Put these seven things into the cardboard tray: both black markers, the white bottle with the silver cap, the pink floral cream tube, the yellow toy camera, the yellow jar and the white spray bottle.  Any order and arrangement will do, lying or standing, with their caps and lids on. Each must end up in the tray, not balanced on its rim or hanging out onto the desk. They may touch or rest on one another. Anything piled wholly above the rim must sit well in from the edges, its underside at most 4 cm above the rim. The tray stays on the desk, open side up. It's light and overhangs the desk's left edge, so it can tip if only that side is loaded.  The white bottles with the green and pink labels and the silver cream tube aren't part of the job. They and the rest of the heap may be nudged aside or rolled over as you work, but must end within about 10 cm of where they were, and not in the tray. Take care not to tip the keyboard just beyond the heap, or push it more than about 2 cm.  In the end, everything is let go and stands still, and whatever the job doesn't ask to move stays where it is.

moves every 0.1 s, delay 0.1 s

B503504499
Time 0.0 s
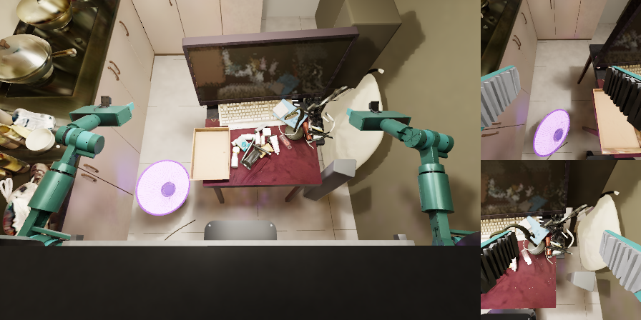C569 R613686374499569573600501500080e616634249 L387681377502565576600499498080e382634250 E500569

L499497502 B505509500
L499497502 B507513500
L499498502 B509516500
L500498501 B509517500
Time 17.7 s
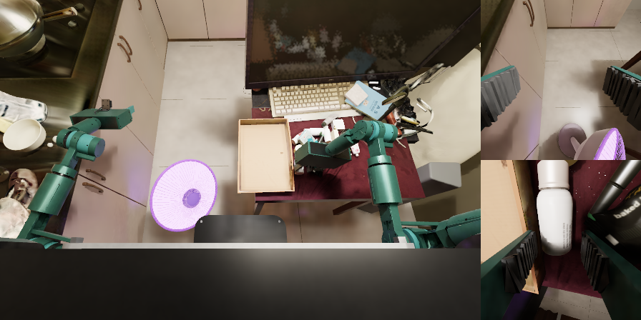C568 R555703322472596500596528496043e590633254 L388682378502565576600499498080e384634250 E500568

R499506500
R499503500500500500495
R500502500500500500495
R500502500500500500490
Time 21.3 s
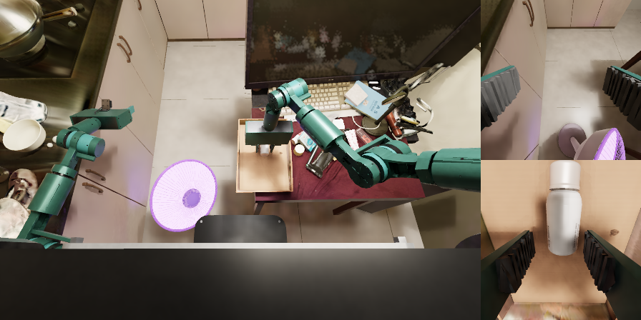C568 R523698342499600499600501500048e571614290 L388682378502565576600499498080e384634250 E500568

R524474500500504500500e525513500
R536478501500504500500e534515501
R547489502500505499495
R549497501500506500495
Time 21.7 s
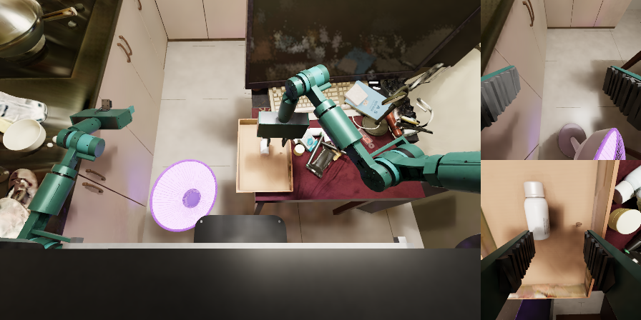C568 R537688343499600500600501494046e581619289 L388682378502565576600499498080e384634250 E500568

R548502500499506500500
R544502500500506500500
R532501500500504500500
R522501500499502499500
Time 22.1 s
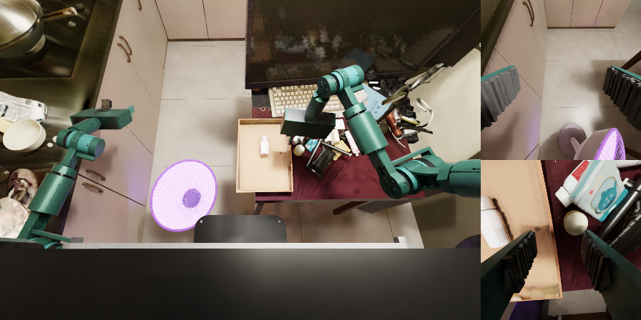C568 R553688343499600500599501486044e591624286 L388682378502565576600499498080e384634250 E500568

R511501500
R503501500
hold
hold
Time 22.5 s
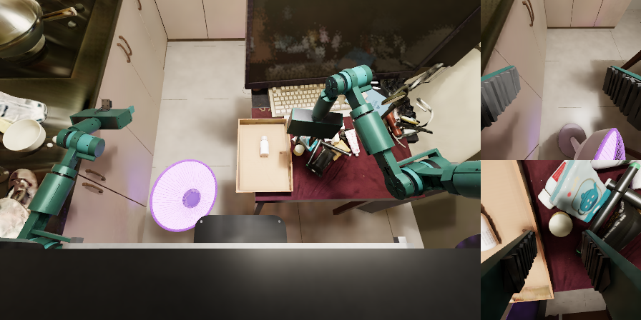C568 R557689343500600499599500485044e594625286 L388682378502565576600499498080e384634250 E500568

R500503499501502501500
R500506498501503501500
R501511497500503500500
R500514498500503500500
R500517499
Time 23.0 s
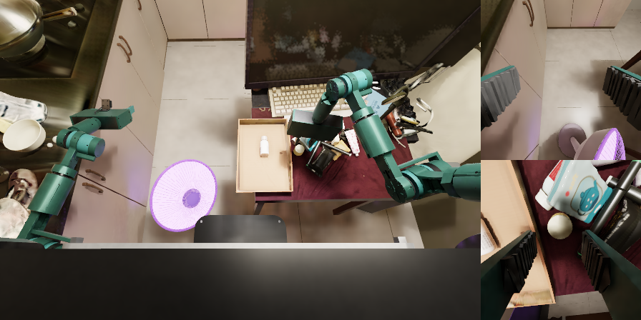C568 R558692343499600500598501481044e595626284 L388682378502565576600499498080e384634250 E500568

R500518500
R500519500
R500519499
R500517499
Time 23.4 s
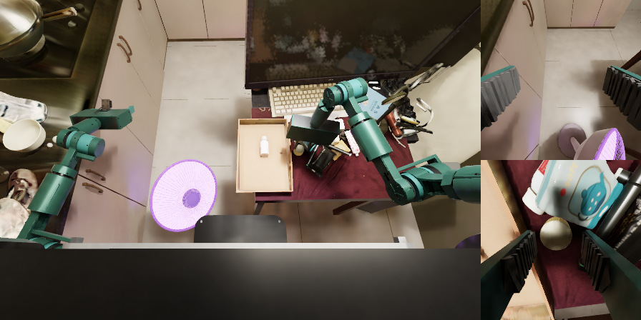C568 R559699343499600500598501480044e595626283 L388682378502565576600499498080e384634250 E500568

R500516499
R500511500
R499506500
R499503500500500500495
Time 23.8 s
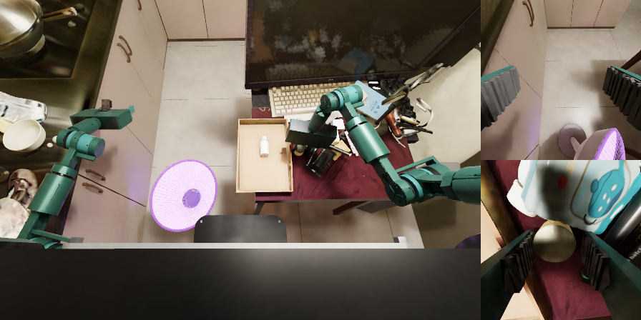C568 R559704343499600500598501480044e595626283 L388682378502565576600499498080e384634250 E500568

R500502500500500500495
R500502500500500500490
R500501500500500500490
R500500500500500500490
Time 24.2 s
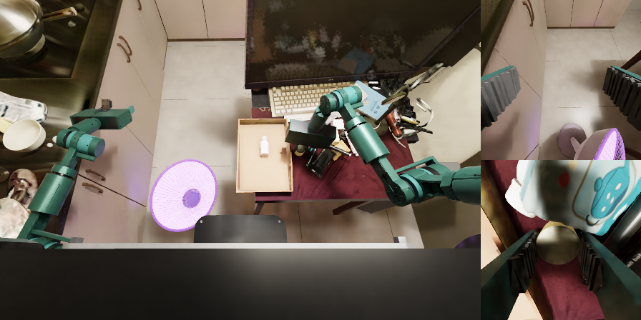C568 R559705343499600500598501479037e595626283 L388682378502565576600499498080e384634250 E500568

R499501499500500500495
R499493500500500500495
R500486500500500500495
R499476501500500500505
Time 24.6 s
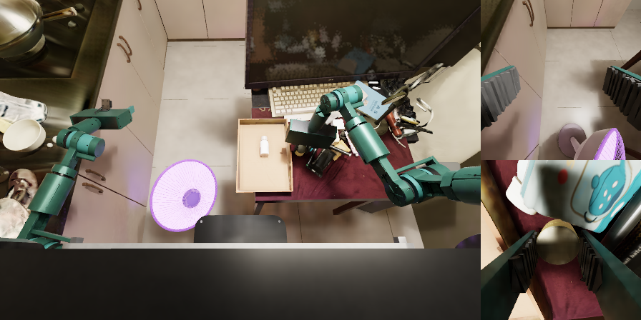C568 R559702342499600500598501480037e594626283 L388682378502565576600499498080e384634250 E500568

R497468502
R486469509
R476473514
R467484519501500501500
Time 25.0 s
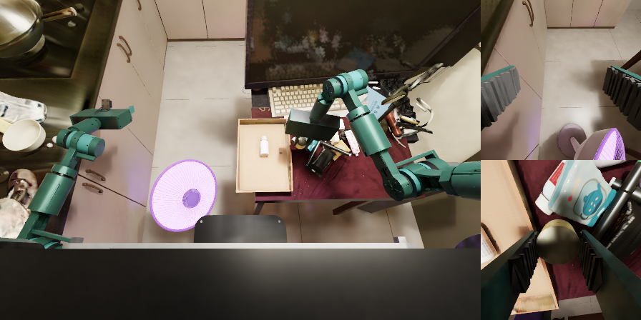C568 R555691345500600500598500479037e592624287 L388682378502565576600499498080e384634250 E500568

R463494522502500501500
R465508521
R468517519501500501500
R479525512
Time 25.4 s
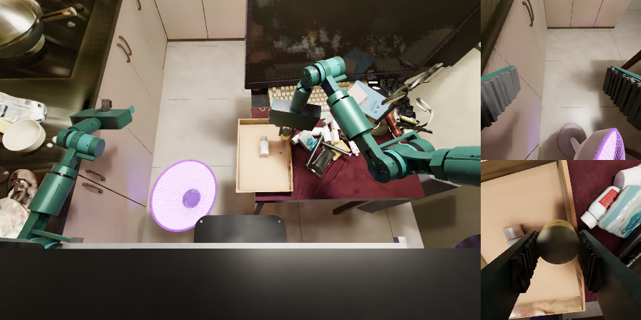C568 R540693354499600501598502480037e581616295 L388682378502565576600499498080e384634250 E500568

R489530506
R496525502
R499518500
R500509501501500501514
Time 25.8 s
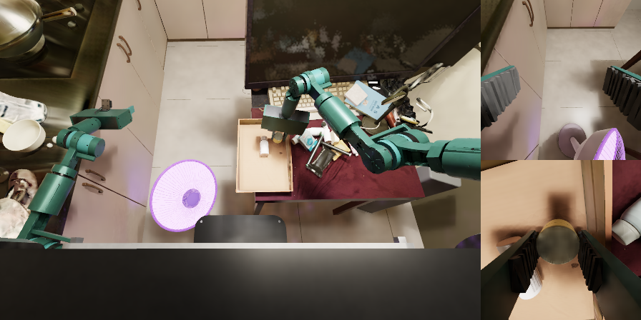C568 R537703356498600502598502479037e577612298 L388682378502565576600499498080e384634250 E500568

R500504500500500500511
R500502500500500500505
hold
hold
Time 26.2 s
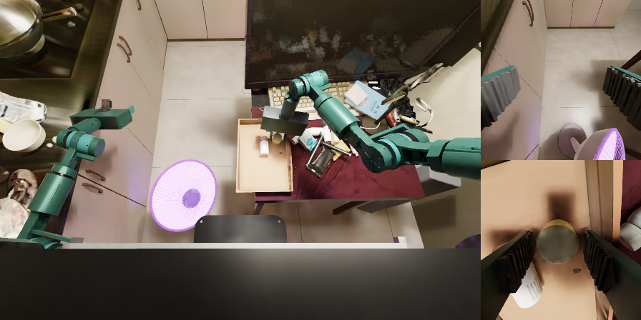C568 R537703356498600503598503479048e577612298 L388682378502565576600499498080e384634250 E500568

hold
hold
R500493500
R500485500
R506477496500502500500
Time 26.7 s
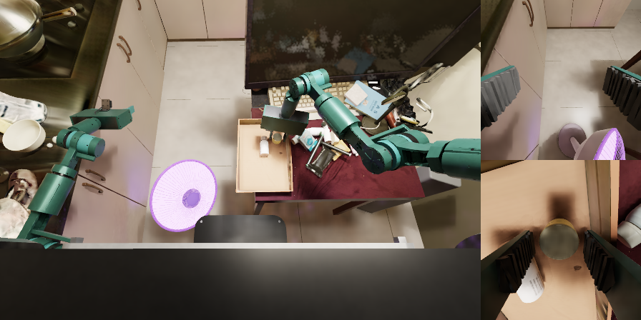C568 R536700356497600502598503479048e578614296 L388682378502565576600499498080e384634250 E500568

R511470492501503499500
R524475482502507498500
R534480477503510498500
R543493471503512498495
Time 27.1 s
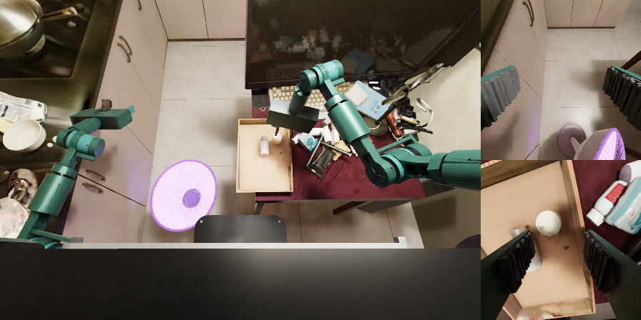C568 R543689351499600505596503472048e582619290 L388682378502565576600499498080e384634250 E500568

R546500469503513497495
R544503469503512497490
R540502473503511498490
R530502480502509498490
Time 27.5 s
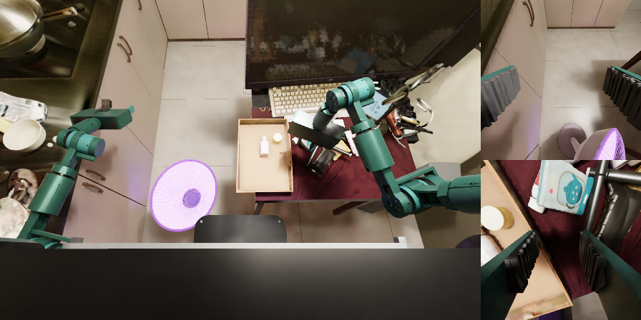C568 R561688340503599510589501455038e593629276 L388682378502565576600499498080e384634250 E500568

R520502486501506498490
R510502493501503499490
R503501498500501500491
R500501499500500500494
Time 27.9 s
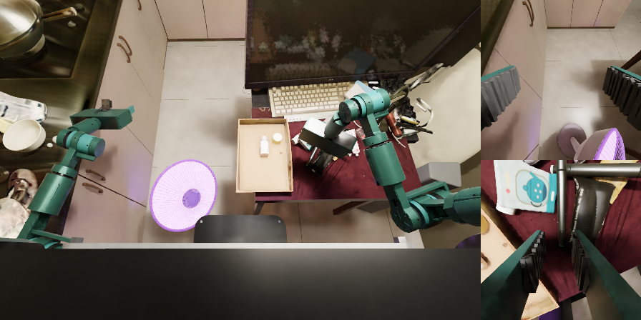C568 R568689335506599511586500449024e598631269 L388682378502565576600499498080e384634250 E500568

hold
hold
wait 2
R501503502
R501505504
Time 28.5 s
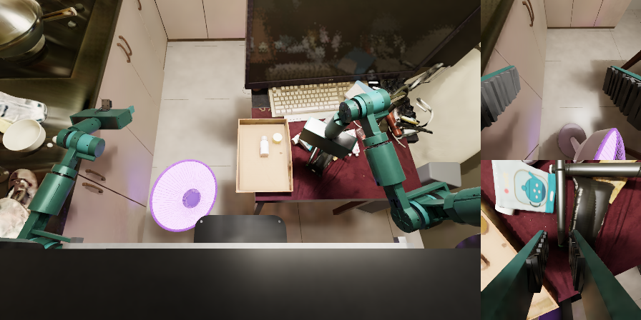C568 R568689335506599511586500448021e598632269 L388682378502565576600499498080e384634250 E500568

R502510504
R503515504
R502518504
R501520503
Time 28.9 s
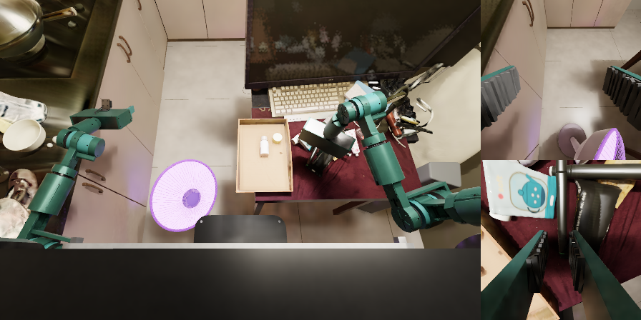C568 R569693337506599512586501448021e598632269 L388682378502565576600499498080e384634250 E500568

R501521502
R502521502
R502519502
R501517502
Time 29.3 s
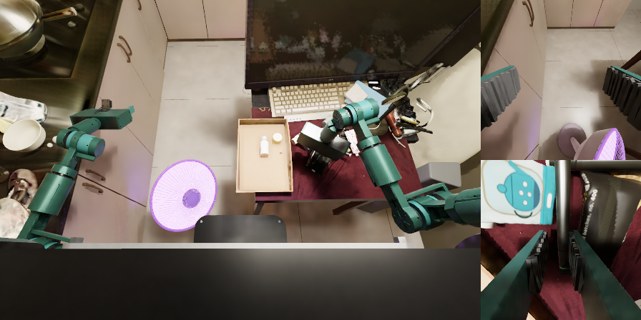C568 R569702338506599512586501448021e599632269 L388682378502565576600499498080e384634250 E500568

R500511501
R501509500
R503507498499500500495
R500502500500500500495
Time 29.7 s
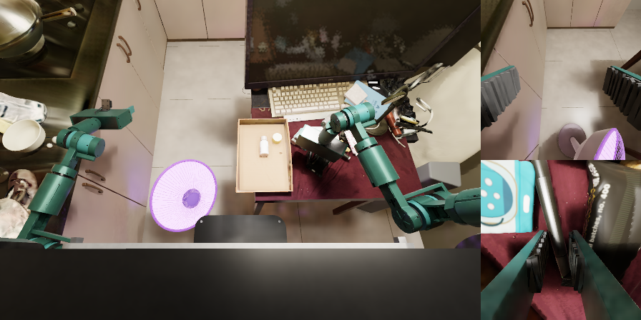C568 R569706338506599512586501449020e599632269 L388682378502565576600499498080e384634250 E500568

R501502500500500500490
R501502499500500500495
R501501500500501500491
R505502499500502499492
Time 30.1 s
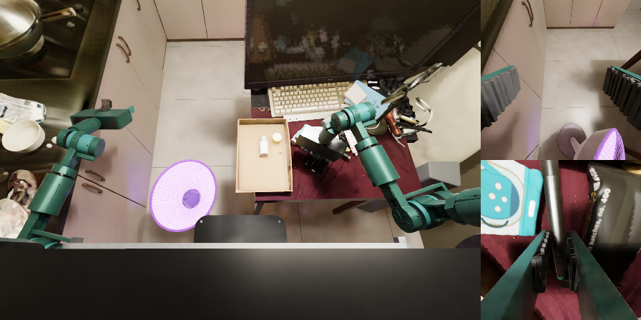C568 R569706339505599512587501450015e599632269 L388682378502565576600499498080e384634250 E500568

R502501499500501500493
R500501499500500500493
R500501499500500500495
R500501499500500500495
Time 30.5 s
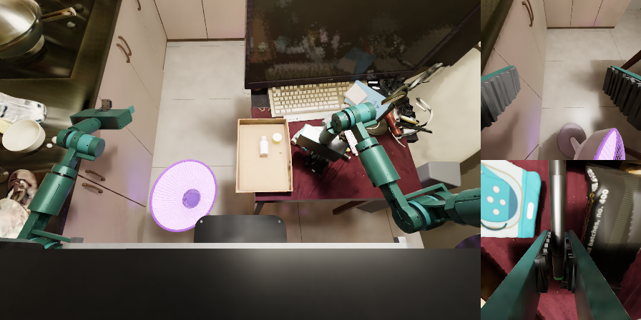C568 R570706339506599512586501449013e599632268 L388682378502565576600499498080e384634250 E500568

R501494499500500500505
R500487500
R498477500
R497470499500499500500
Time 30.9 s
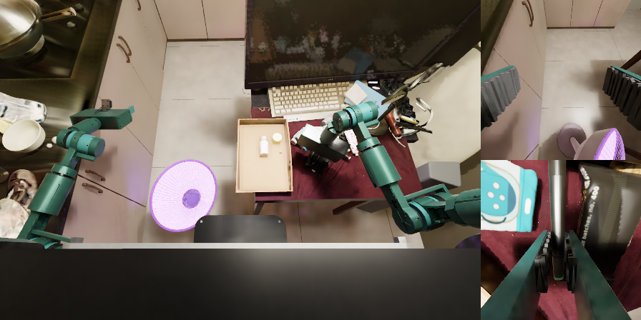C568 R570702338506599511586501449013e599632268 L388682378502565576600499498080e384634250 E500568

R488470493498494500500
R478472487497489501500
R468483482496484501500
R461493478496481501500
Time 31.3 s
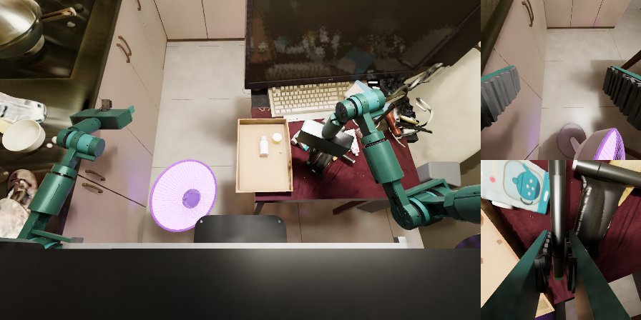C568 R563690333505600508592499462013e597631271 L388682378502565576600499498080e384634250 E500568

R458500476495480502500
R458504476495480502500
R464515479496483501500
R469524482496485501500
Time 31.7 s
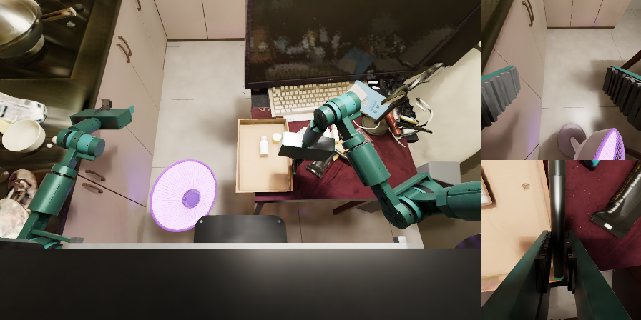C568 R548692324501600502599499486013e592630271 L388682378502565576600499498080e384634250 E500568

R481529489497491501500
R491531494499496501500
R497525498
R499518499
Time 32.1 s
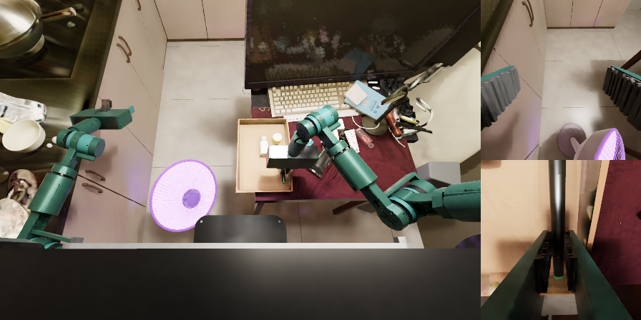C568 R540703320499600499600501498014e589629270 L388682378502565576600499498080e384634250 E500568

R500509500500500500514
R500503500500500500510
hold
hold
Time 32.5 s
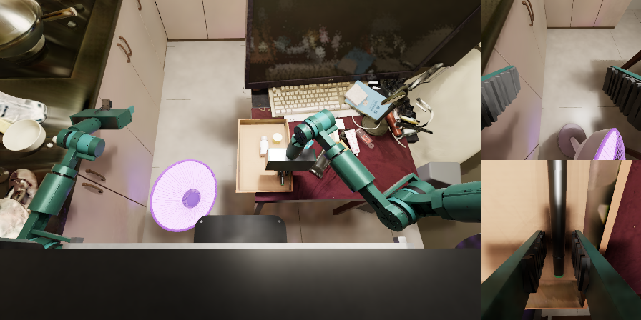C568 R540706319499600499600501498024e588629270 L388682378502565576600499498080e384634250 E500568

hold
hold
R500494501
R500487501
R502477501500499500500
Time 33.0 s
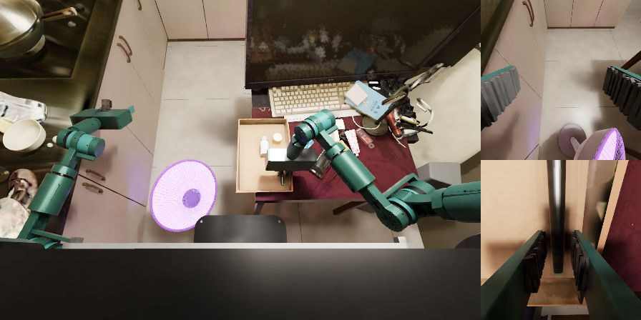C568 R540704319500600499600500498024e589629270 L388682378502565576600499498080e384634250 E500568

R505469501500497500500
R518469506500492500500
R529472510500487500500
R543483515501482500500
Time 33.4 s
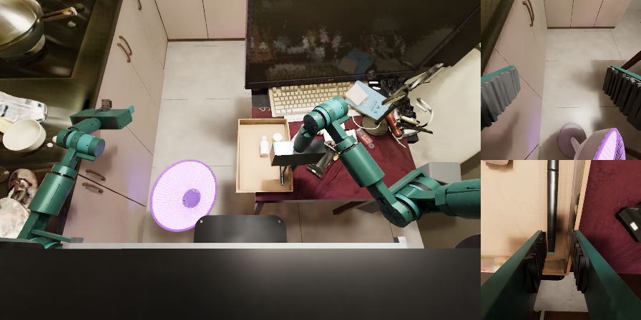C568 R547691321499600498599501510024e596629274 L388682378502565576600499498080e384634250 E500568

R552492517501478500500
R560498519500476499500
R563500520500475499500
R563501520500475500500
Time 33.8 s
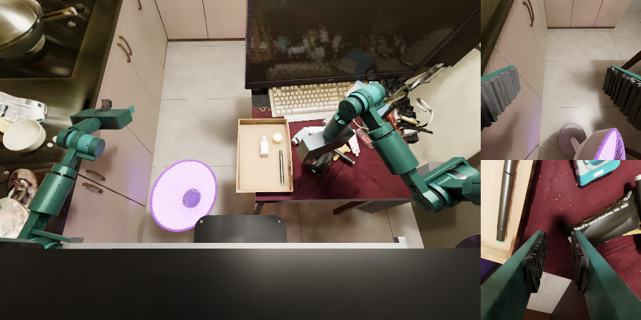C568 R570689328499600499589501546024e617627280 L388682378502565576600499498080e384634250 E500568

R562501520500476500500
R555500517501479499500
R548500515501481499500
R533500510500486500500
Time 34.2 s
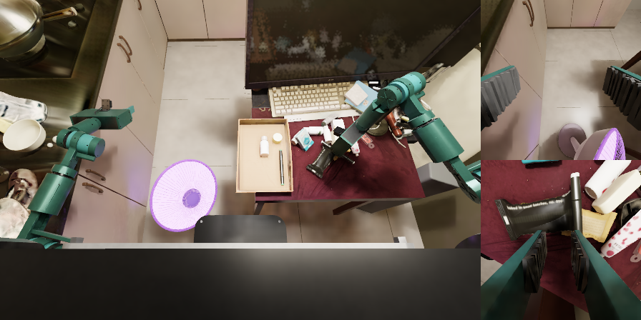C568 R591688335499600500571501570024e635621284 L388682378502565576600499498080e384634250 E500568

R523500507500492500500
R511501504500496500500
R503501501
hold
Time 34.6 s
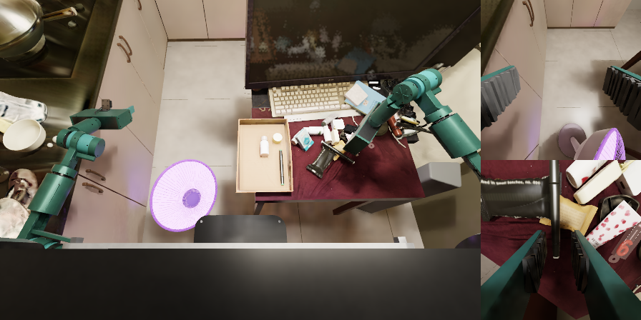C568 R599689338499600500563500578024e643618284 L388682378502565576600499498080e384634250 E500568

hold
R501503496499500499500
R503505493
R503514492498501499500
R503522493
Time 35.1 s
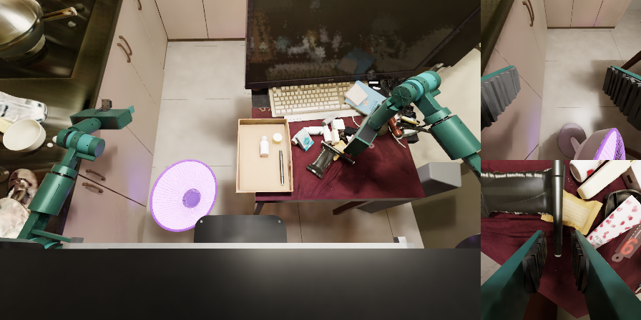C568 R600690336500600499563501577024e643618284 L388682378502565576600499498080e384634250 E500568

R502525496
R501526498
R500520499
R500513499
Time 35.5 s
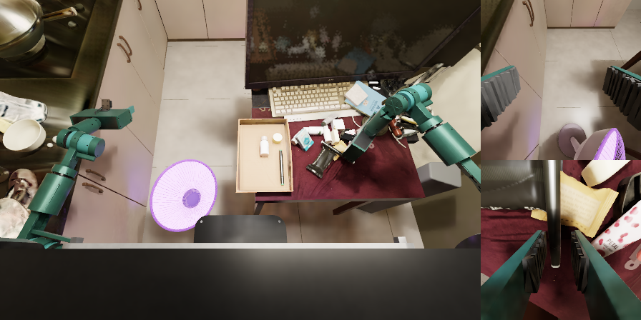C568 R602701335501600498564501577024e642620281 L388682378502565576600499498080e384634250 E500568

R500507499500500500495
R500503499500500499495
R500502500500500500490
R500501500500500500490
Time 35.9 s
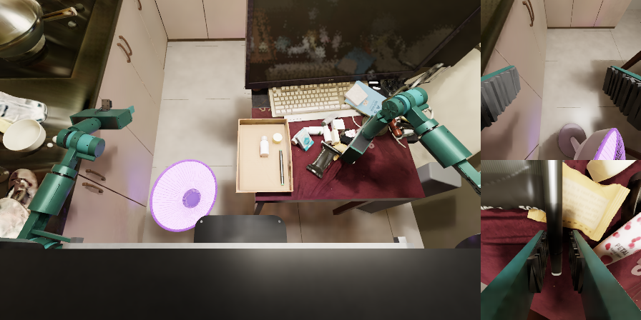C568 R602703335502600498564500577018e641621281 L388682378502565576600499498080e384634250 E500568

R500501500500500500492
R499500500500500500493
R500500500500500500495
R500501500500500500495
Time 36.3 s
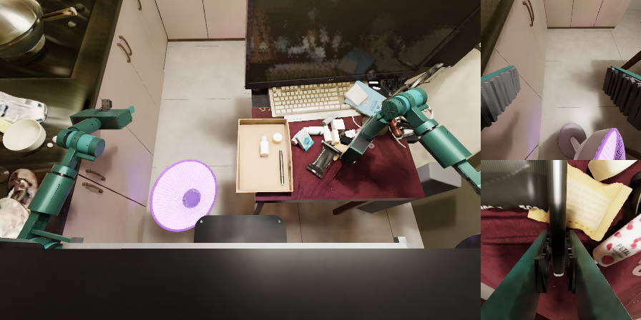C568 R602703334502600498564501577013e641621281 L388682378502565576600499498080e384634250 E500568

R500494500500500500505
R500488500
R499480500
R500473501
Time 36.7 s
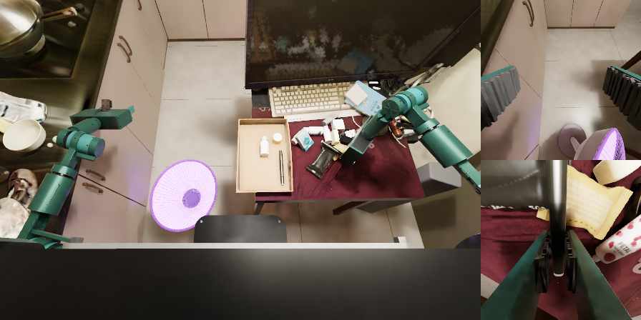C568 R601700333501600497563502577013e641620281 L388682378502565576600499498080e384634250 E500568

R491475499500503500500
R483479496500507500500
R470488492501511500500
R460497490501514500500
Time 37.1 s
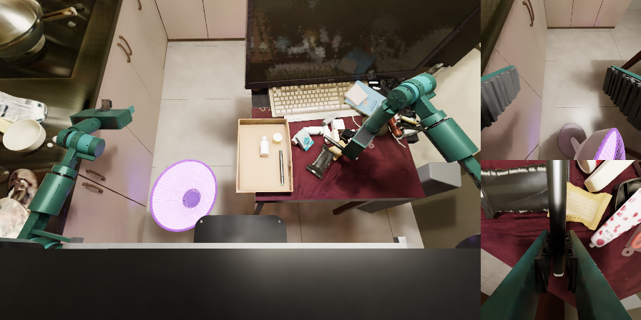C568 R597690333502600498570500572013e639620283 L388682378502565576600499498080e384634250 E500568

R450500487500517501500
R445500485500519501500
R440500484501520501500
R438500484501522501500
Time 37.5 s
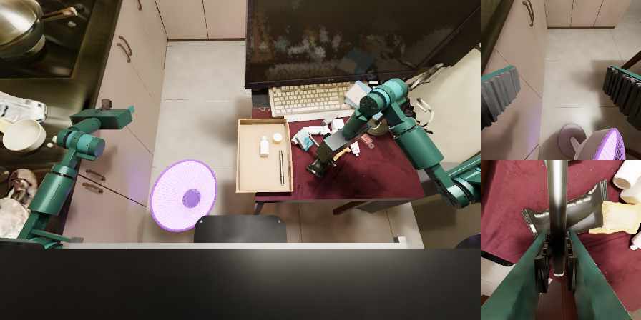C568 R573690327501600498589500546013e619627280 L388682378502565576600499498080e384634250 E500568

R438500483500522501500
R439500483500521500500
R444503485501518500500
R448506486501517501500
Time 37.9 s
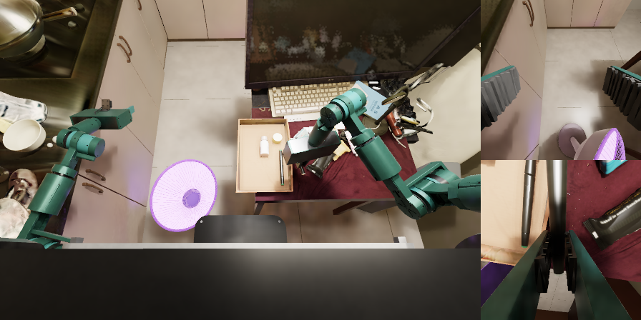C568 R550690321501600499598500519013e599629276 L388682378502565576600499498080e384634250 E500568

R459515489500514501500e462498483
R468524491500510501500
R482529494500506500500
R492531497
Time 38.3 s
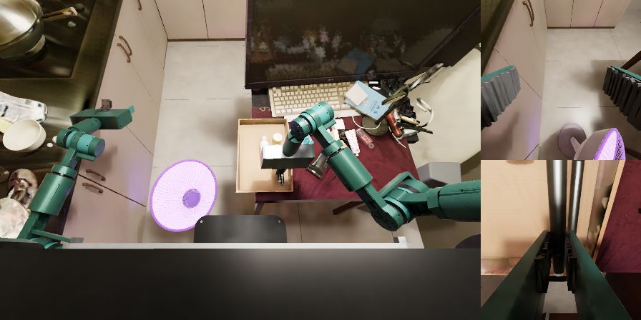C568 R534697317499600499600501501013e585628270 L388682378502565576600499498080e384634250 E500568

R497523499
R499516500
R500509500500501500514e505500505
R500503500500501500511e507501506
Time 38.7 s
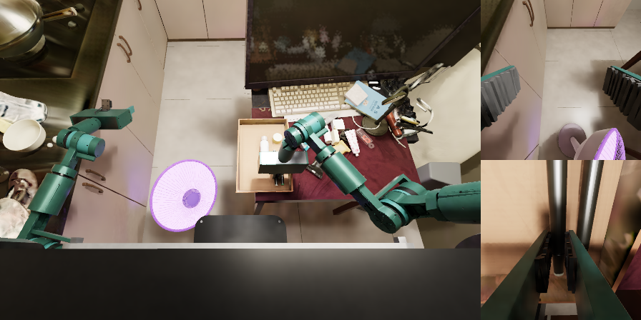C568 R533706316500600499600500499016e584628269 L388682378502565576600499498080e384634250 E500568

R500500501500500500505
hold
hold
hold
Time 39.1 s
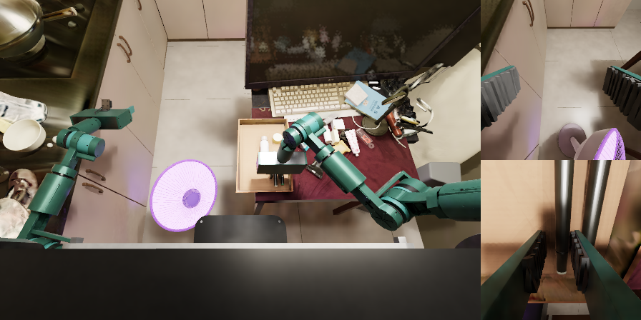C568 R532706316499600499600501499024e584628270 L388682378502565576600499498080e384634250 E500568

R500493500
R500486500
R502476501
R505468502501499500500
R516469508502498501500
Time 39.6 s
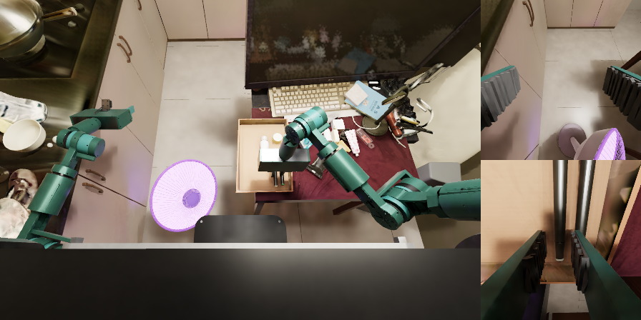C568 R534696317499600499600501499024e587628271 L388682378502565576600499498080e384634250 E500568

R527472512503498501500
R540484516504498500520
R546495519505496500520
R554500522506496500512
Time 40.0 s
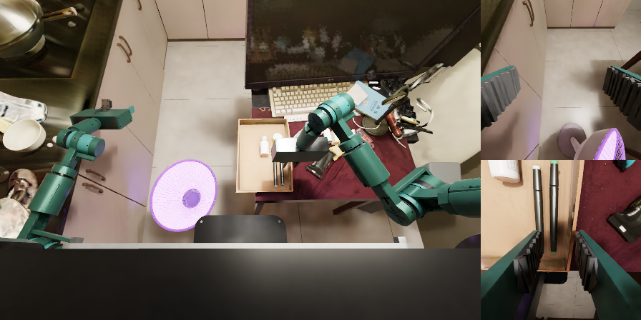C568 R546688323498600504600502503037e596630273 L388682378502565576600499498080e384634250 E500568

R558501524506496500500
R563502526506495500500
R565501527507495501500
R564500526507495501500
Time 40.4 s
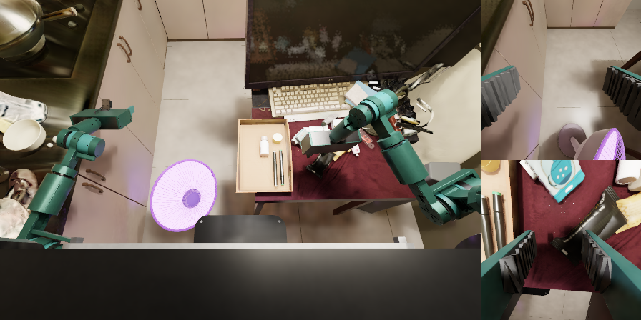C568 R570689333496599513599502511044e618630273 L388682378502565576600499498080e384634250 E500568

R563501525506495500500
R559501524506496500500
R555500522506496500500
R547500519505497500500
